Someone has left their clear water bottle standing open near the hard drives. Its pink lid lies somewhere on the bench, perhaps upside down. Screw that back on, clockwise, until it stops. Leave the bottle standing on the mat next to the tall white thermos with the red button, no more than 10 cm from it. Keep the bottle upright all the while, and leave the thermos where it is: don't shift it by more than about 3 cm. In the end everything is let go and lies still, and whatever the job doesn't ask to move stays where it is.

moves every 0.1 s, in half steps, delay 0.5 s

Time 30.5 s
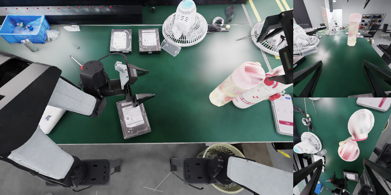C567 R575570308506595530519528406098 L505611313597513520520499402098

hold
hold
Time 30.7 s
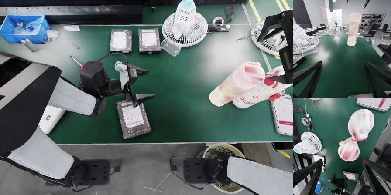C567 R575570308506595530519528406098 L505611313597513520520499402098

done
